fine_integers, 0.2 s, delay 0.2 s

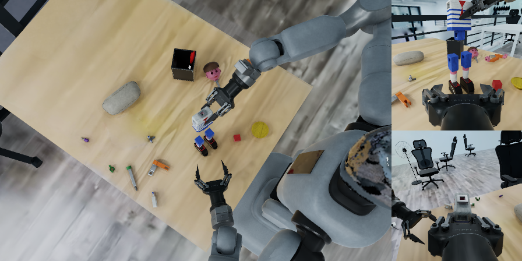R 411 3 242, 22 87 -43, 94 -31 -14, 34. L 315 97 100, 66 -66 -37, -71 -71 -1, 91. Camera 251 250 1356, 14 -18 -97, -82 -57 -1
41123,295,24229,-18207,-12058,-10161,3396,31538,9692,9962,21164,-8850,14469,9114

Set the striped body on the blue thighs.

38996,2389,23772,-18287,-13493,-10502,0,31487,9943,9640,21260,-8826,14432,9146
